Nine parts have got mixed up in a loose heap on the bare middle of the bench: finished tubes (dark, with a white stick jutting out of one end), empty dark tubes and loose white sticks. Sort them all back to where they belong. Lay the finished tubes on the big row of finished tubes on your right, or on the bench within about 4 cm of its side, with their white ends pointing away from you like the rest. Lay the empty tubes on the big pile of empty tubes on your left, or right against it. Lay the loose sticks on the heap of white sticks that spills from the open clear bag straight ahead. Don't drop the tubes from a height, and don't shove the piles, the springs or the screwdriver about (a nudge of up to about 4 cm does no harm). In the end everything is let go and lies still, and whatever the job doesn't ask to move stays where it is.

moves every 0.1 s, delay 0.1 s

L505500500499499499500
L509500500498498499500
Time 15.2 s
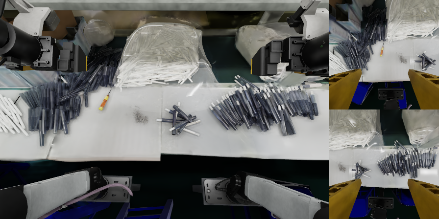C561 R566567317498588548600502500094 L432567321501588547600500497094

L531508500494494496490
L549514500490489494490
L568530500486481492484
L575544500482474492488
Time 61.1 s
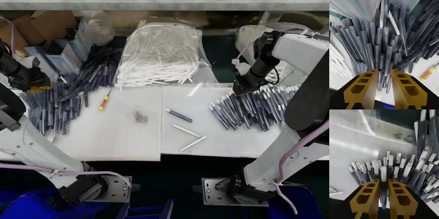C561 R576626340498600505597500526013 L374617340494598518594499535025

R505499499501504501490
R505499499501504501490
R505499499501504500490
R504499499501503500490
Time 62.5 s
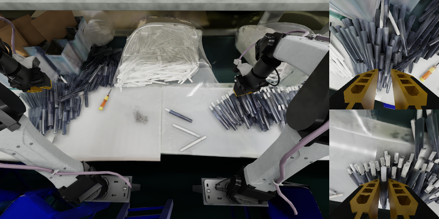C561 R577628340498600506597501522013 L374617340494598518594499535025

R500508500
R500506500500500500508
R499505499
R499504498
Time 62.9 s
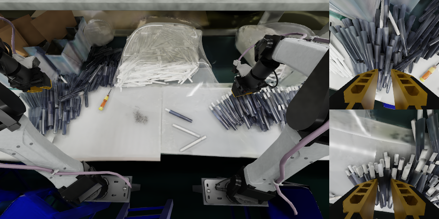C561 R577629341498600508597500522024 L374617340494598518594499535025

R499504498
R499504498
R499504498
R499501498
R499499498
R499486490
R499473482
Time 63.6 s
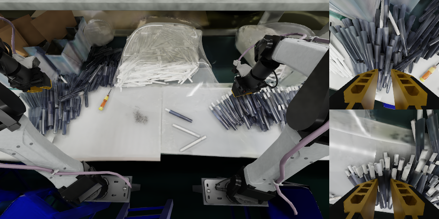C561 R577629340498600507597500522024 L374617340494598518594499535025

R489467473500495500500
R480465471502491499500
R455476474501481498504
R433487481500472497500
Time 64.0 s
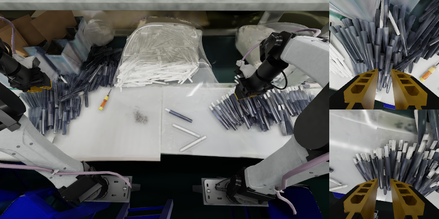C561 R572620330498600506597501526025 L374617340494598518594499535025

R416495485498464497506
R414496485497463496500
R415498485498463496505
R415499486498463496500
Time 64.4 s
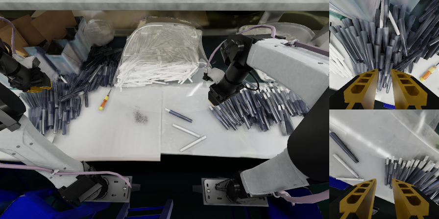C561 R541620326496600502578501562032 L374617340494598518594499535025

R423513488498465496505
R429526493499468496500
R451534498499477497500
R469534501500484497500
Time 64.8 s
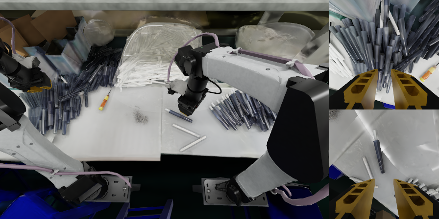C561 R516627320498600499553502585036 L374617340494598518594499535025

R487524502500491497500
R497516499499494497500
R498509499499495497500
R498505500500495497500
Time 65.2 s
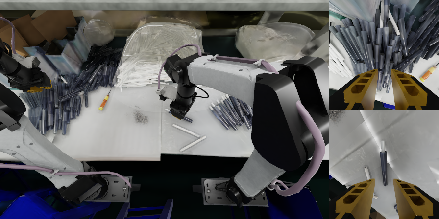C561 R514632321498600499550502587036 L374617340494598518594499535025

R498505500500496497500
R498504500500496497500
R498504500500496497500
R498503500500496498500
R499501502
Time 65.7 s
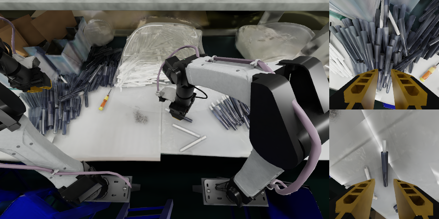C561 R514634320500600498547502588036 L374617340494598518594499535025

R499499502
R499499502
R498498502
R498498502
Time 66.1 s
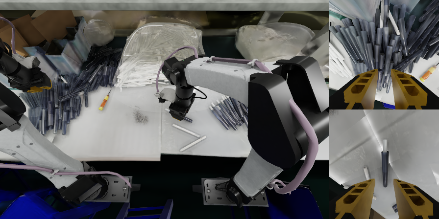C561 R514634320501600498546501589036 L374617340494598518594499535025

R498499502
R499498502
R499498502
R499498502
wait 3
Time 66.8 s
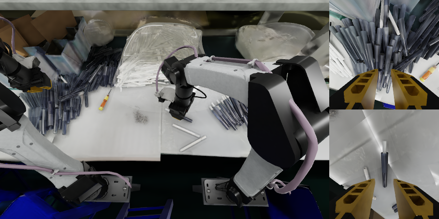C561 R513633321500600499546501589036 L374617340494598518594499535025

hold
R500508501
R500516501
R501519500
R505520494
R507519491497500498500
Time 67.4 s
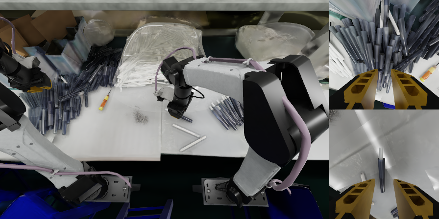C561 R512636323499600502546499589036 L374617340494598518594499535025

R507519491497500498500
R507519491497500498500
R507519491496500498500
R507515490496500498500
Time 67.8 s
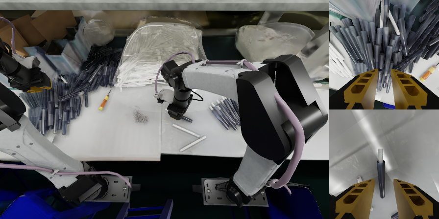C561 R512640323499600501546499589036 L374617340494598518594499535025

R506511491497500498500
R506508492497501498500
R506508492
R506508492
R506507492
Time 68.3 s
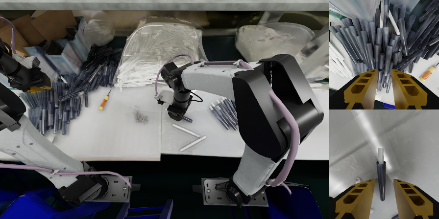C561 R512641323499600500546500589036 L374617340494598518594499535025

R505506493
R504504496
R502502498
hold
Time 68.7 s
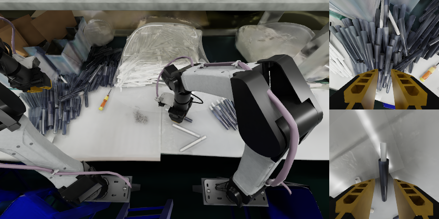C561 R513643321500600498546501589036 L374617340494598518594499535025

hold
hold
R500500500500500500464
R500500500500500500464
R500500500500500500488
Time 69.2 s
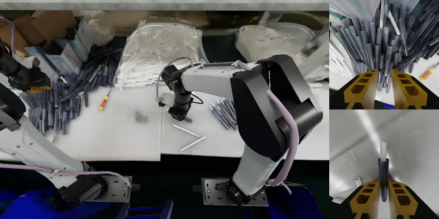C561 R513643321501600498546501589011 L374617340494598518594499535025

R500500500500500500490
R500500500500500500490
R500500500500500500490
R500498500 L503499499500501501500
R500495500 L506497498
R504480500501501500490 L525496493499507502500
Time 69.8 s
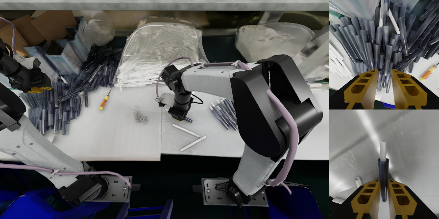C561 R513643321501600498546501589011 L375619338496599516593498535025

R507464501501502501490 L543491490500512503500
R524444508504509502490 L565486484500519505500
R538427520509516504490 L579481484501524506500
R560429528513525505490 L585482481501526506500
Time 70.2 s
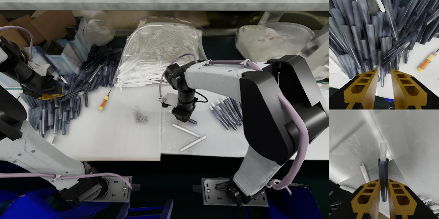C561 R522633318503600492552505585011 L393620331498599512598500521025

R573442527513530505490 L584486479500526506500
R583463522511532504490 L583490478500525505500
R586476519510532503490 L583492478499524505500
R586483516509531503490 L583493476499523504500
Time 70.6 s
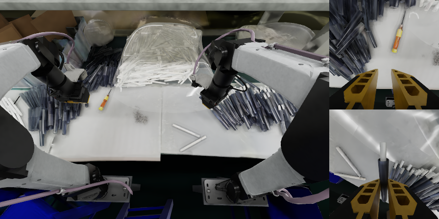C561 R553622326500600501583499556011 L427618322498600509599503486025

R585486514508530503490 L583493475499522503500
R579491515508527504490 L582493474499520503500
R573494519509525504490 L583494474500519502500
R551506518507517504490 L583495474500518502500
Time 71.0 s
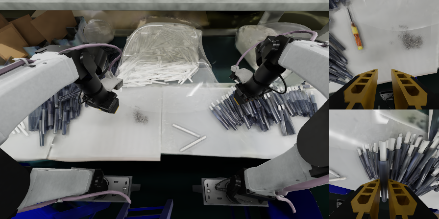C561 R578622328499600506596499527011 L452617314498600506591504460025

R532514514506510503490 L583495473499517501500
R513509511505504503490 L583495474499517501505
R504503506503501503490 L585495478500517500505
R500500502502500503490 L588494479500517499500
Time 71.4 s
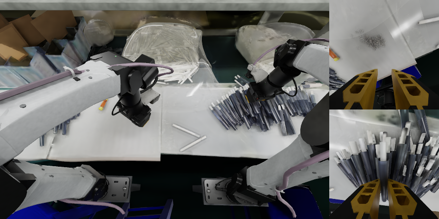C561 R586626331499600509598499519011 L480618303496600502577504436029

R499499502 L589494478499518498500
R500498502 L590502477499518497500
L590510475498519496500
R500498501 L578525475497517497500
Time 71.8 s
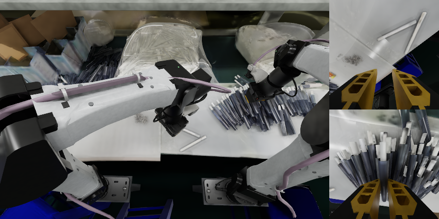C561 R586626332498599510598500518011 L508620296495600501559504420029

R500498501 L568535478498514496500
R500498501 L545533485498508497500
L527526490498505497500
L517510495499502496500
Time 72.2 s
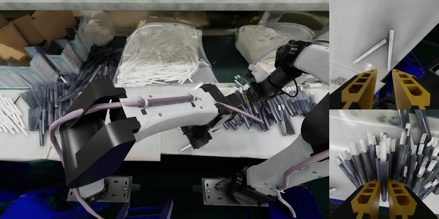C561 R586626332497599511598501518011 L523632291496600500549502413029

L512503495499501497500
L508501494
L508501494
L508501494
L508501494
L508500495
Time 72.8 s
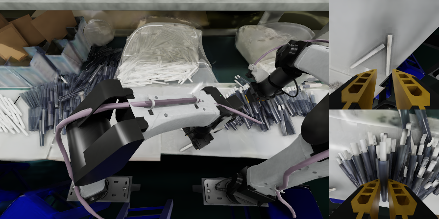C561 R586626332496599511598502519011 L524633291497600500549501413029

L507499497
L506498500
L504497501
L502498501
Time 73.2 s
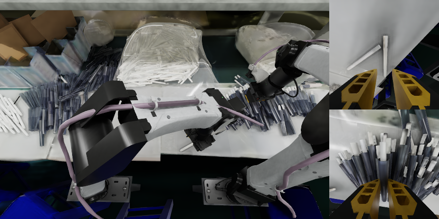C561 R586626332496599511598502519011 L526633290498600499548500412029

hold
hold
R500503500 L501507500
R500506500 L501515500
R500509499500500499514 L498519499
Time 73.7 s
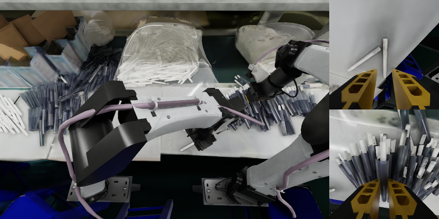C561 R586627332497599512598501519011 L528634291501600500548500412029

R500510499 L492520496499500503500
R500507498499500500508 L489520495498500504500
R500504498 L489519495499500504500
R500501498 L490519495499500504500
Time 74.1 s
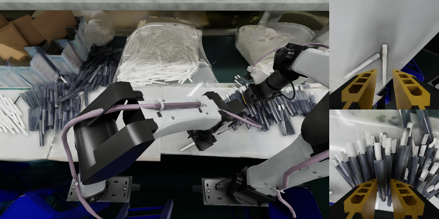C561 R586628332497599512598501519022 L529638291502600501548500413029

R500498498 L489519495498500504500
R500485497 L489515496498500504500
R500472497 L489511496498500504500
R502467501 L489508496499500504500
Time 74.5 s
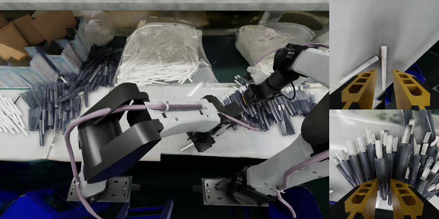C561 R585627329495600507598504518022 L529641291502600500548500412029

R505466508504500498500 L490508497499500504500
R504477506504500498500 L490508497499500503500
R503486504 L490508497499500503500
R502491503 L491506497499500503500
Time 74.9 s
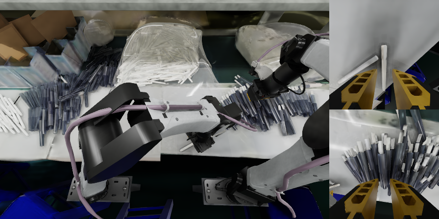C561 R586621331496599511598502518022 L527642290500600500548500413029

R501492502 L495503499
R501492502 L497501500
R501492502 L497501500
R502492503 L498501500
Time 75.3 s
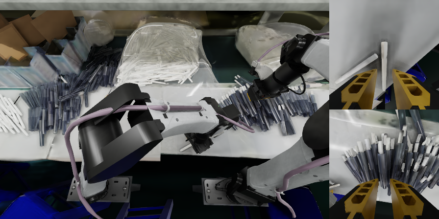C561 R586620331496599511598502518022 L526642290499600499548500413029

R502494503
R501497502
hold
hold
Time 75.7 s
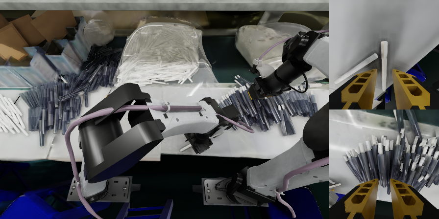C561 R586619331497599512598501519022 L526643290499600499548500413029

hold
L500500500500500500471
L500499500500500500471
L500499500500500500491
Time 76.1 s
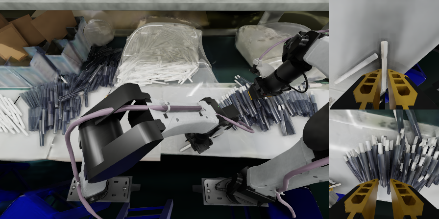C561 R586619331497599512598501519022 L526643290499600499548500413007

L500499501500500500494
L500499501500500500494
L501499501500500500494
R500499500 L501497501
R500498500 L501494501
L500479504501501499494
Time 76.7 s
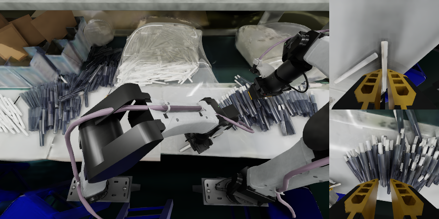C561 R586618331497599512598501519022 L526643290498600499548500413007

L499463507503501499494
L494446527510503497494
L489431547517505494494
R497500498499499500500 L476434572526507493494
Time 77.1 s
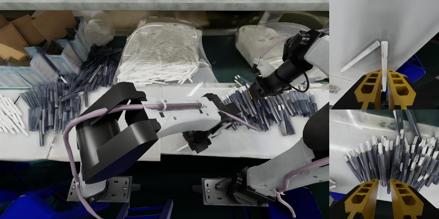C561 R586618331497599512598501519022 L521634292493600500547503412007

R494500497499497499500 L466446587531509495494
R475500490499490498500 L455465591533511501494
R457500483498483497500 L446481587532512507494
R432502472496473497500 L442488584532512510494
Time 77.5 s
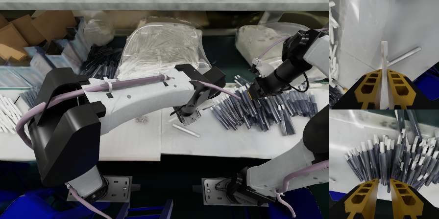C561 R581617329498599511597499525022 L511623320501595530543527414007

R421506466495468497500 L441486583531512512494
R416508461494466496505 L440483581529512513494
R417508460493466496505 L441483579526511514494
R418511460493467496505 L441485575519511514494
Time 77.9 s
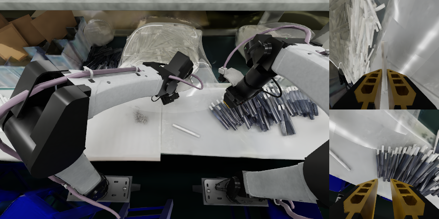C561 R552616320497600508580497561026 L494623349500581559536555425007

R420514460493468496500 L444488573512511514494
R428528462493472496500 L453498564504511513494
R435539464493475497500 L466499559501511510494
R458548472494484496500 L484499542502510505494
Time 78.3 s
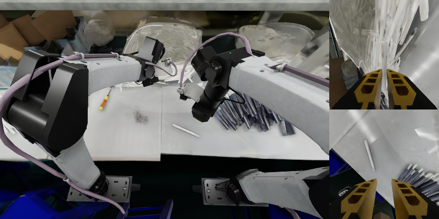C561 R525619309497600505550498587028 L476624371493576565524564427007

R476551479493491496500 L495501527503508502494
R493539484494498496500 L501500514503506500494
R500527488495500496500 L503496510503504499494
R502518490496501497500 L501492508503503499494
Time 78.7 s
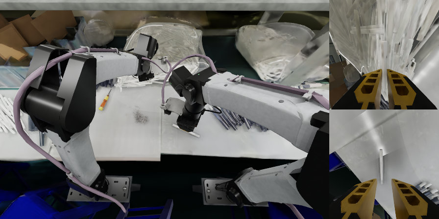C561 R519629306498600502542499591028 L474626376495575566518565426007

R502516492496501497500 L500493507502502499494
R502516491496501497500 L499493507
R502516491496501497500 L499492507502501498494
R502515491496501497500 L499492507
